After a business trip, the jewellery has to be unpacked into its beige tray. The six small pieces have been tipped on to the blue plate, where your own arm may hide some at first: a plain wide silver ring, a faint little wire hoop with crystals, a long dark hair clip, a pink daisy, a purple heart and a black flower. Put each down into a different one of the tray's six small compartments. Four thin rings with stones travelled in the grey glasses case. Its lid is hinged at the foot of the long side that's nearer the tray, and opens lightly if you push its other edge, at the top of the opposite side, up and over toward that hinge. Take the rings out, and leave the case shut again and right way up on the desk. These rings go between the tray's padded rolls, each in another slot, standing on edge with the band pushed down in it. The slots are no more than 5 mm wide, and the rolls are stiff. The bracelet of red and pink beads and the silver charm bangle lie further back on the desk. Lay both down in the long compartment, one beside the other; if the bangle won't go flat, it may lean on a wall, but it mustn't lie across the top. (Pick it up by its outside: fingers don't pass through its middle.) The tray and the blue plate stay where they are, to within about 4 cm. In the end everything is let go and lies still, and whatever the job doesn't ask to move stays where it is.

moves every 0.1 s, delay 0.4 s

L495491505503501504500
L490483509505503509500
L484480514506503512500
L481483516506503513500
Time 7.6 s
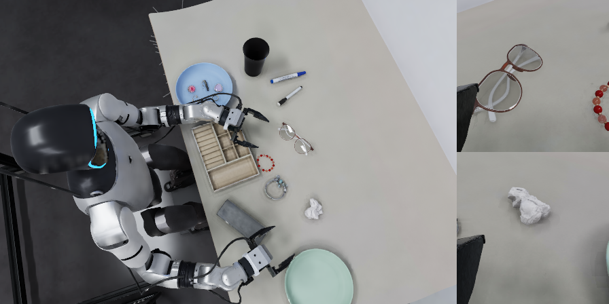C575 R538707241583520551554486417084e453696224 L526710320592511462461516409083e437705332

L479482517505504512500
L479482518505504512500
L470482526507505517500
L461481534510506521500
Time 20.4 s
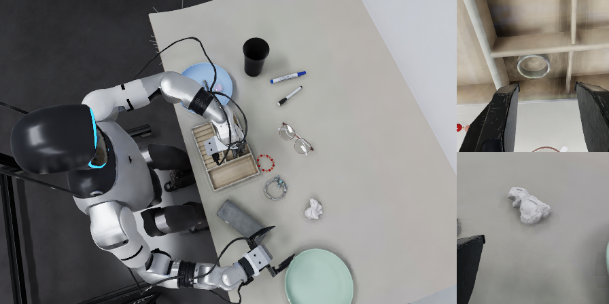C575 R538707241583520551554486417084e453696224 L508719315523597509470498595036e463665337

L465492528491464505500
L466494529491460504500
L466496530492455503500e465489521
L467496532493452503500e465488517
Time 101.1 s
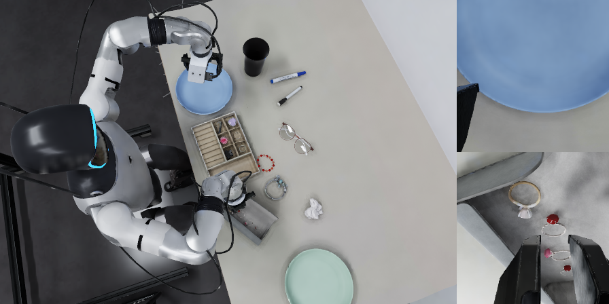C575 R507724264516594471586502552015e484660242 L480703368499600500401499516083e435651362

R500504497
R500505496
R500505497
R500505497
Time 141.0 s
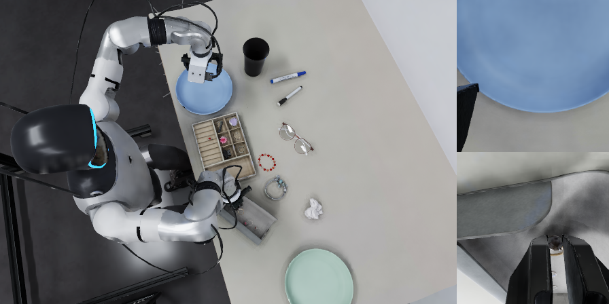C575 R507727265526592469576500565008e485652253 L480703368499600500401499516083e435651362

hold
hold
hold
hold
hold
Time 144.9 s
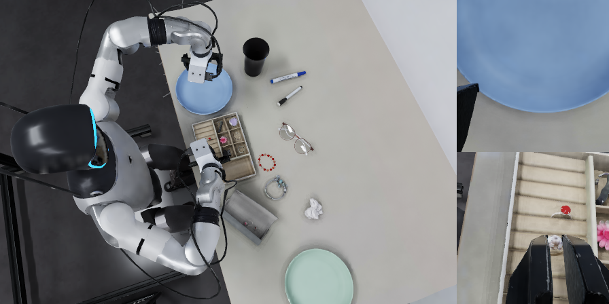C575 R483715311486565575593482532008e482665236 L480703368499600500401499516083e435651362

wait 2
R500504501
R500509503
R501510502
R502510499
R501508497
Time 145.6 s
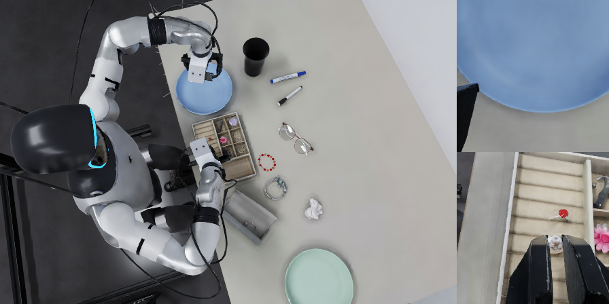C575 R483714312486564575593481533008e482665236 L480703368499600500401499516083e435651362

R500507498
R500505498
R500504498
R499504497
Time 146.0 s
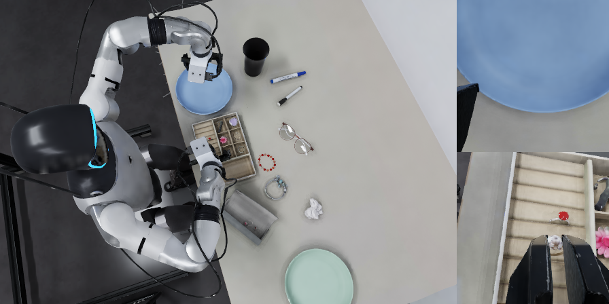C575 R483716313487564576592480533008e482666237 L480703368499600500401499516083e435651362

R499504497
R500503498
R500502499
hold
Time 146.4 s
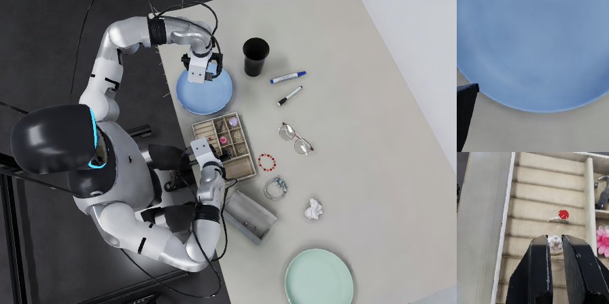C575 R483717313487564576592480533008e482667237 L480703368499600500401499516083e435651362

hold
hold
hold
R500501499
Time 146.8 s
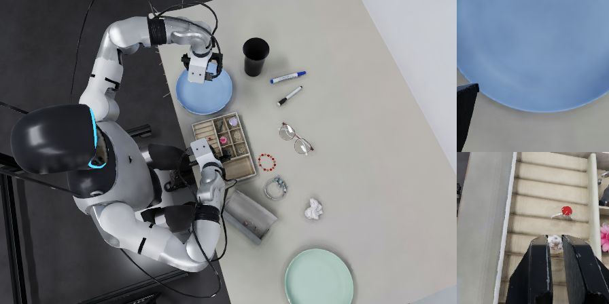C575 R483718312487564575593481533008e482667237 L480703368499600500401499516083e435651362

R501501499
R501502499
R501502499
R500502500
R500501500
R500502500
R499502501
R499502501
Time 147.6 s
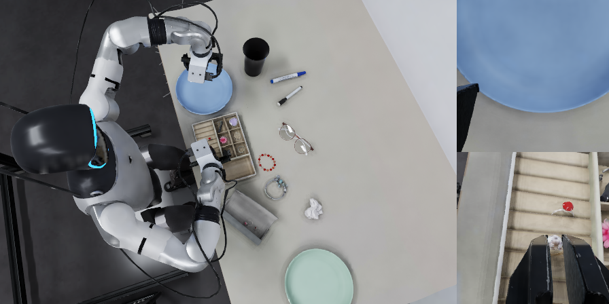C575 R483718312487564575593481532008e482668237 L480703368499600500401499516083e435651362

R498502501
R498503501
R499503501
R499503501
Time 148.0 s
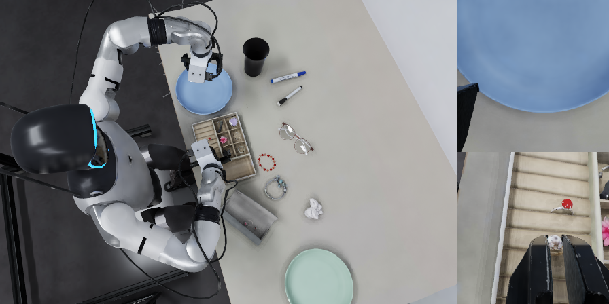C575 R483719312487564576593481532008e482668237 L480703368499600500401499516083e435651362

R499502501
R499502501
hold
hold
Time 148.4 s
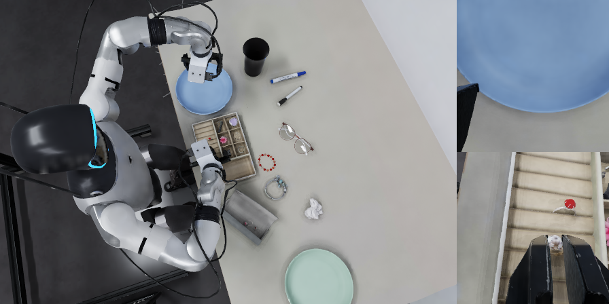C575 R483719312487564575593481532008e482668237 L480703368499600500401499516083e435651362

hold
hold
hold
hold
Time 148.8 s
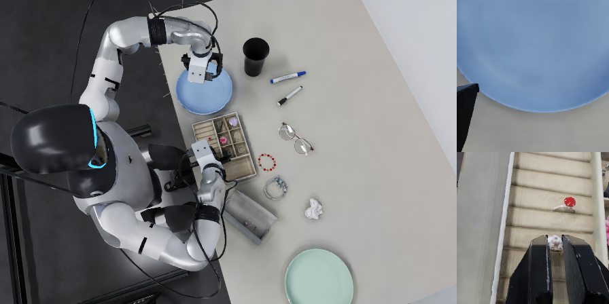C575 R483720312487564575593481532008e482669237 L480703368499600500401499516083e435651362

hold
R499502500
R499503500
R500504500
R501503500
R501502500
hold
R500500500500501500514
R500500500500501500511
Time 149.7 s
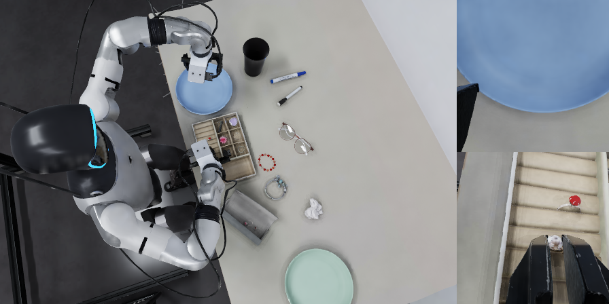C575 R483721312486564575593481533008e482669238 L480703368499600500401499516083e435651362

R499500500500501500506
hold
hold
hold
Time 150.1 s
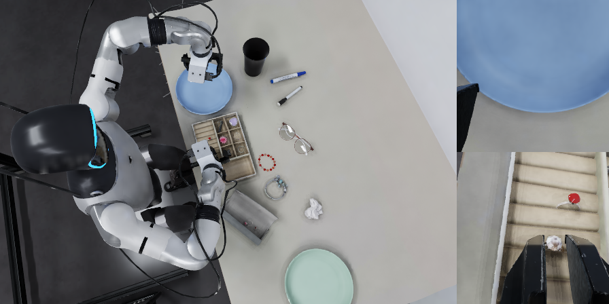C575 R483721313487564576593481532016e482670238 L480703368499600500401499516083e435651362

hold
hold
hold
hold
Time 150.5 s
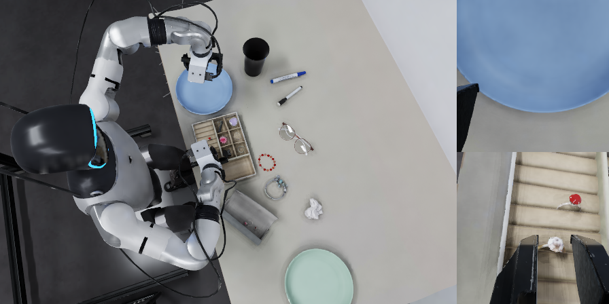C575 R483721313487564576593481532019e482669237 L480703368499600500401499516083e435651362

R501490500
R501480500
R508473489493499496500
R513471480487498491500
R522478463479497487500
R526485453475496486500
R532494445472496485500
R534500443471496485500
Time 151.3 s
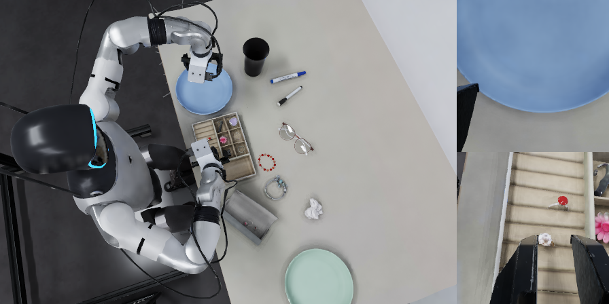C575 R485715310490569572592479533019e482664236 L480703368499600500401499516083e435651362

R536504442470495486500
R538506441469495486500
R541508440469495486500e498498498
R540508439469495486500e500502499
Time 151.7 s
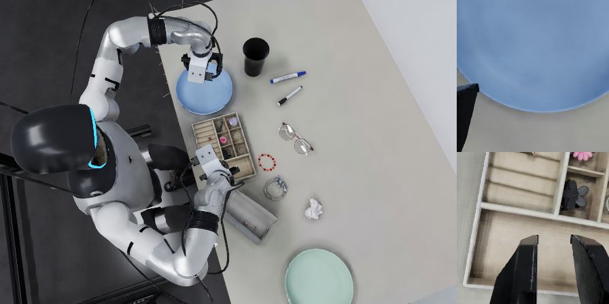C575 R494709294500587549586476544019e480651232 L480703368499600500401499516083e435651362

R541510440469495487500
R541511440468494488500
R536512449472495490500
R530512457476496492500
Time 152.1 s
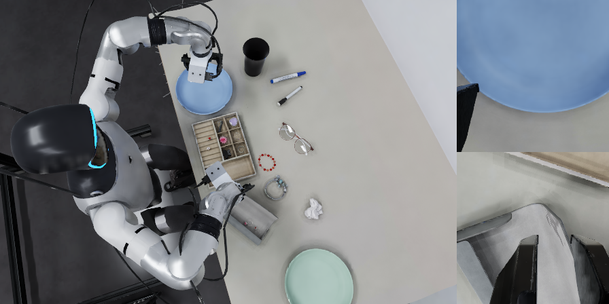C575 R507713271513599511578483560019e479648232 L480703368499600500401499516083e435651362

R520510471483498495500
R514506480488499496500
R509502488494500497500
R507500493496500498500
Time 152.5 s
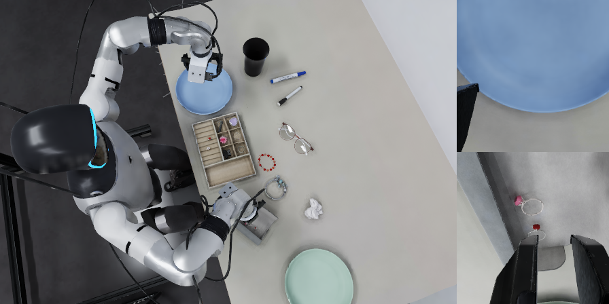C575 R517717256523596483573495568019e480649234 L480703368499600500401499516083e435651362

R505498496
R505498496
R504498496
R504498496
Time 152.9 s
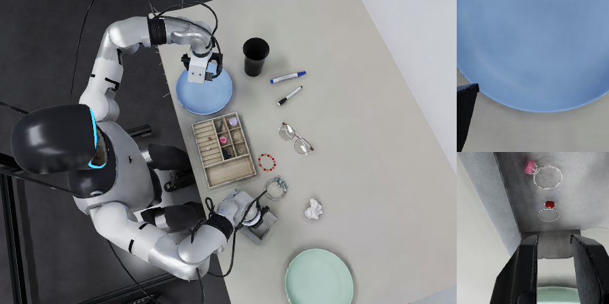C575 R520720251525593473571501570019e482651236 L480703368499600500401499516083e435651362

R503498498
R502498499
R502499499
R502499500
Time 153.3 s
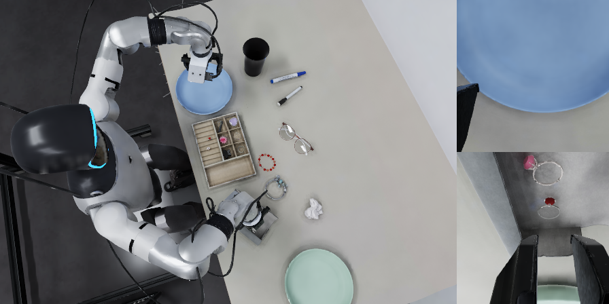C575 R521720250526592472571501570019e482652236 L480703368499600500401499516083e435651362

hold
hold
hold
R498505502500499501495
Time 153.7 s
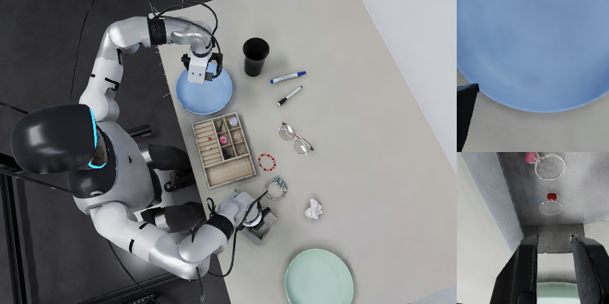C575 R521720250526592471572502570019e482652236 L480703368499600500401499516083e435651362

R496511503498499502495
R494516503497499503500
R494518501497499503500
R496514499
R498511498
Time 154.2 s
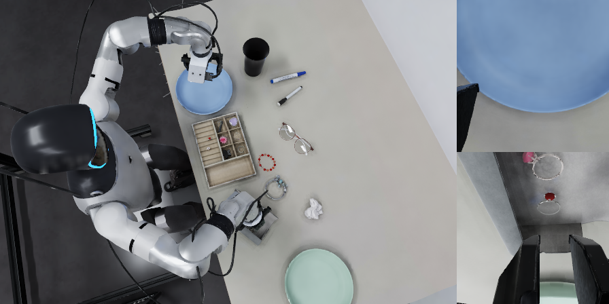C575 R521720250526592471571502571016e482652237 L480703368499600500401499516083e435651362

R499507498
R499505498
R500504497
R501505496
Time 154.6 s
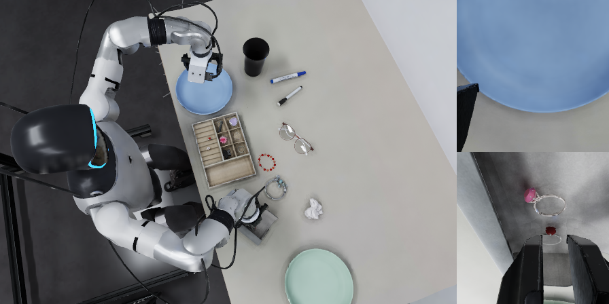C575 R519726252524592469569506572014e483655239 L480703368499600500401499516083e435651362

R500506496
R499506497
R499504498500501500495
R499503498500501500495
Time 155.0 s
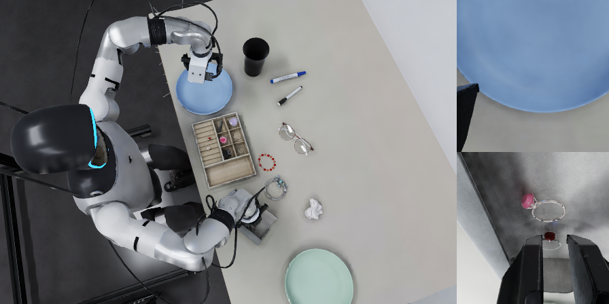C575 R520726251525592469570506572014e483656239 L480703368499600500401499516083e435651362

R498502498500501501493
R498503499499500501494
R498503499499500501495
R498502499500500501495
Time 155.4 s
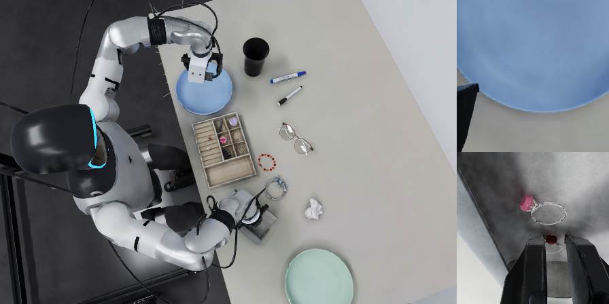C575 R520727251525592469570506572011e483656239 L480703368499600500401499516083e435651362

R498502498500500501495
R498502499500500501504
R498502499
R498502498
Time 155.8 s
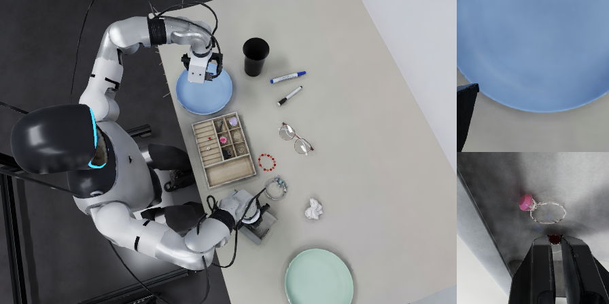C575 R520727251525592468570506571007e483656239 L480703368499600500401499516083e435651362

R498501499
R498501499
R498501499
R499501499
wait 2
R499496499
R499491499
R499479500
R503468503
R500462514509501499500
R493463524517502501500
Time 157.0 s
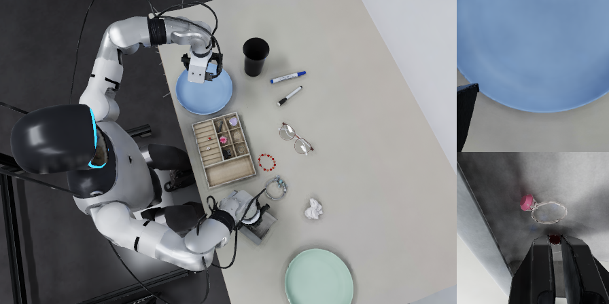C575 R519727250523592468570507571007e483655238 L480703368499600500401499516083e435651362

R485465542526504504500
R479467554530504505500
R474471562533505507500
R473474564533506507500
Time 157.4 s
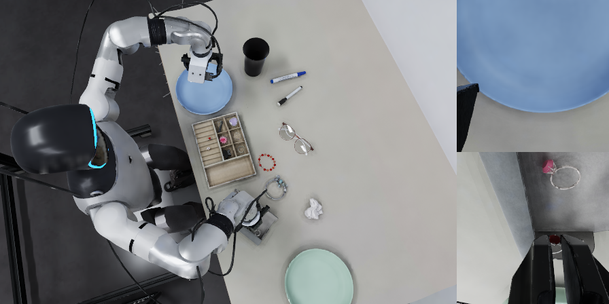C575 R517717251521594474572504569007e481650235 L480703368499600500401499516083e435651362

R473480565533506508500
R471484564532506509500e502511497
R471489563532506511500e504517499
R473489565533506510500
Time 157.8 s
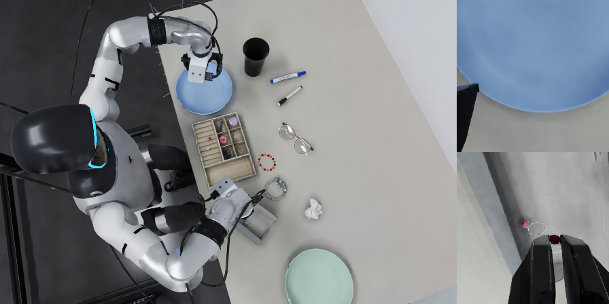C575 R508709268510599507578488562007e478648231 L480703368499600500401499516083e435651362

R473494565532505511500
R473499563532505512500
R478503553528503510500
R486504543524503508500
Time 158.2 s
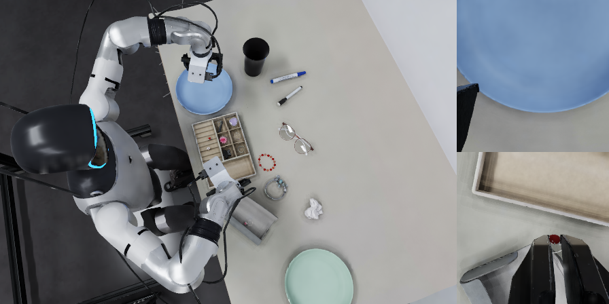C575 R498709285498593537585482550007e479652230 L480703368499600500401499516083e435651362

R496501528516502504500
R500498519512501502500
R503493512507500499500
R503491509505500498500
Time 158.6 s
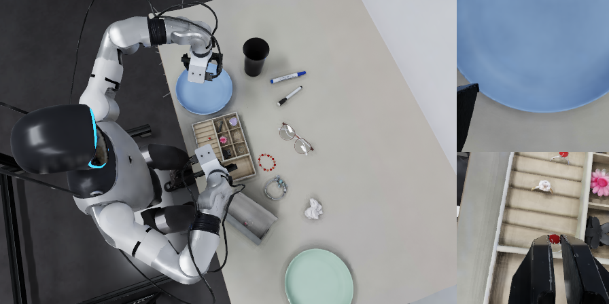C575 R487715304486573567591484538007e481663232 L480703368499600500401499516083e435651362

R503490507503500497500
R503490507503500497500
R502491507503499497500
R502491506502499498500
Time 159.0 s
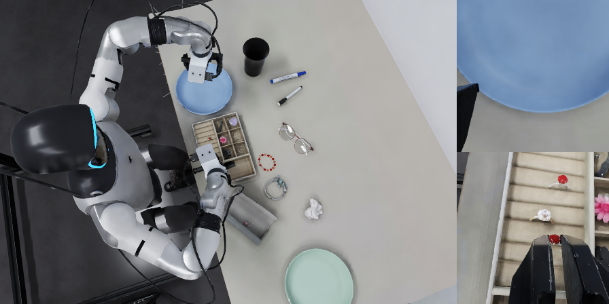C575 R486717307484567572593485534007e481667233 L480703368499600500401499516083e435651362

R502492505502499498500
R501495504
R500497502
R500498501
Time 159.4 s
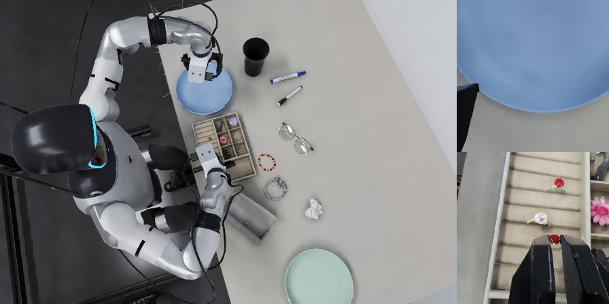C575 R486716308485566573593483534007e481667233 L480703368499600500401499516083e435651362

hold
hold
hold
R501504501
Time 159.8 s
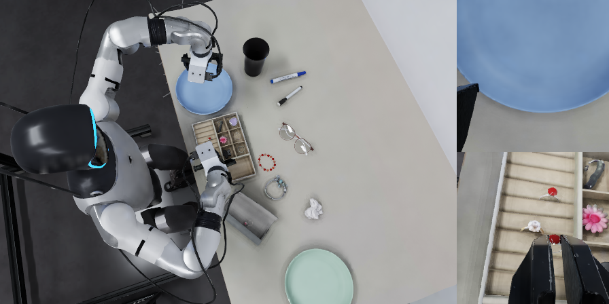C575 R487714309486566574592482534007e481667234 L480703368499600500401499516083e435651362

R502508501
R502509501
R501510499
R499509498
R499508498
R499506498
R499505499
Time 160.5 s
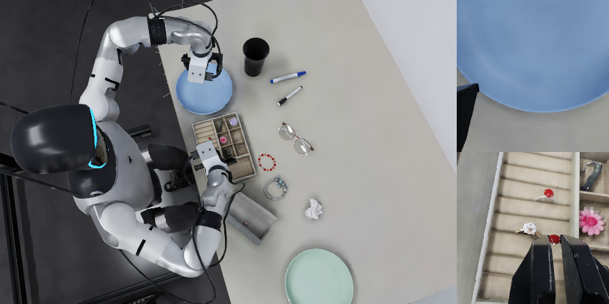C575 R487715310486565575592481534007e481668234 L480703368499600500401499516083e435651362

R499504499
R499505498
R499505498
R499503499
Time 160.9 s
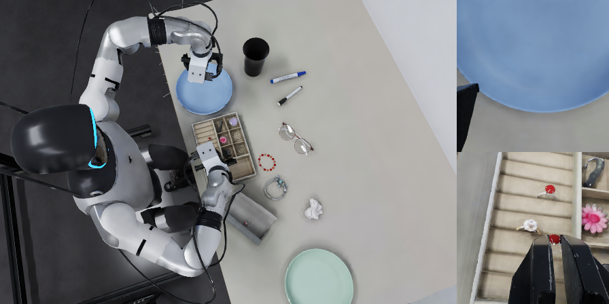C575 R487716310486565575592480535007e481669234 L480703368499600500401499516083e435651362

hold
hold
hold
R500502500
R500504500
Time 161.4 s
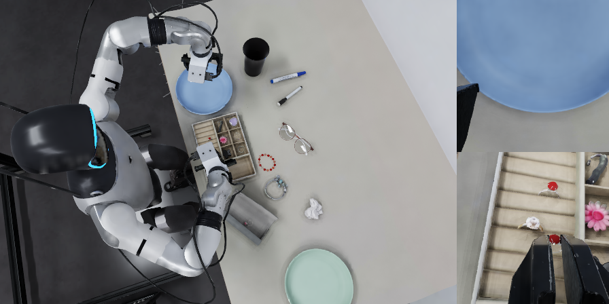C575 R487717309486565574592481534007e481669234 L480703368499600500401499516083e435651362

R500504500
R500502500
hold
R500501500
R500502500
R500502500
R500502501
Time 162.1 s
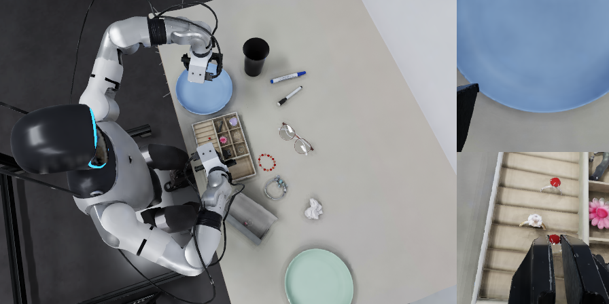C575 R487719309486566574592482534007e481670235 L480703368499600500401499516083e435651362

hold
R500502500
hold
R500502501
hold
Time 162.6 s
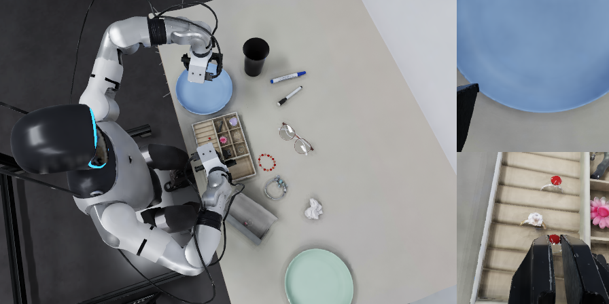C575 R487719309486566574592481534007e481670235 L480703368499600500401499516083e435651362

R500502501
hold
hold
R499502499
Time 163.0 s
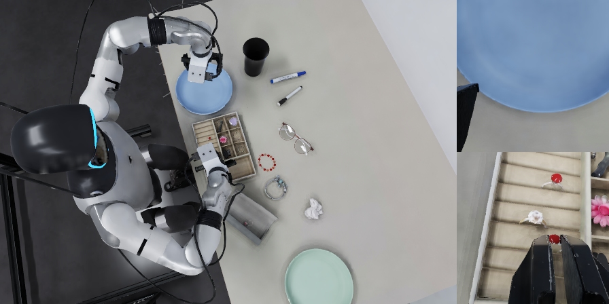C575 R487720309486566574592481534007e481671235 L480703368499600500401499516083e435651362

hold
hold
hold
hold
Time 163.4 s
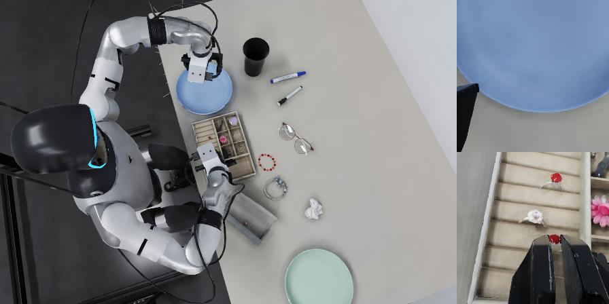C575 R487720310486565574592481534007e481671235 L480703368499600500401499516083e435651362

hold
R500498501
R500498501
R500499501
R501500501
hold
R501501501
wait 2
R500500501500500500514
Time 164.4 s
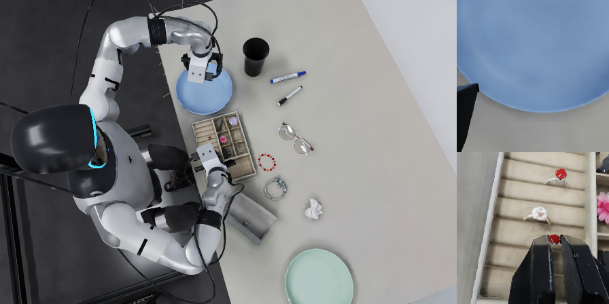C575 R487721309486566574592482534007e481671235 L480703368499600500401499516083e435651362

R500500501500500500510
R500500500500500500505
hold
hold
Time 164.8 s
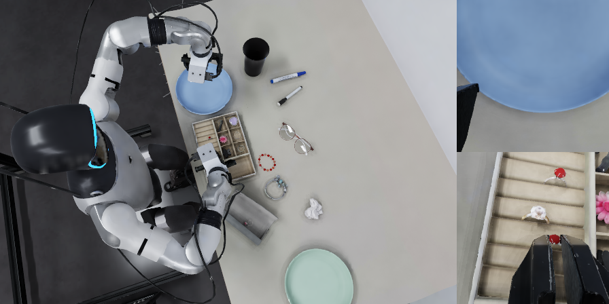C575 R487721310486566574592482534009e481671235 L480703368499600500401499516083e435651362

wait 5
R500490500
R500480500
R507476487495498497500
R514477475490495494500
R523482458483492490500
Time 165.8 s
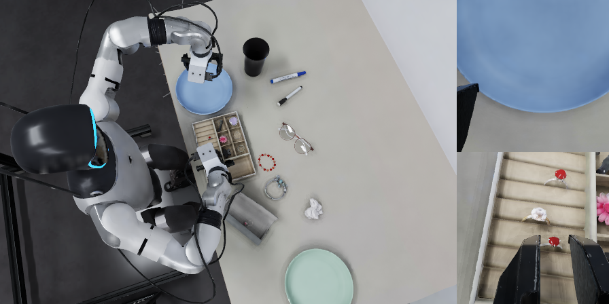C575 R487721310486566574592481534017e481670235 L480703368499600500401499516083e435651362

R527486449479489488500
R531492442476488488500
R533495441476488489500
R535500439476487490500
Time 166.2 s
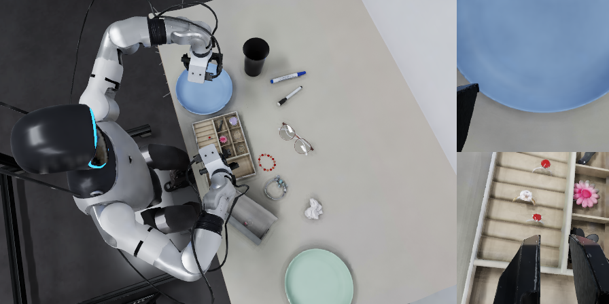C575 R491713303487572568590479539017e481663232 L480703368499600500401499516083e435651362

R536502438476487490500
R537508438475487490500
R537512438475487491500e504509506
R530518448478488493500e506513509
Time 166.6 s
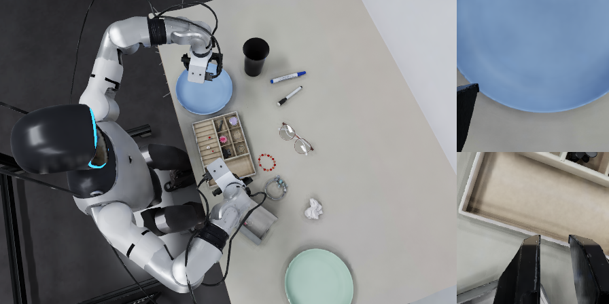C575 R501710284490589544579481558017e479655229 L480703368499600500401499516083e435651362

R524520460482490494500
R516515475488494496500
R509513483492497498500
R505507491496499499500
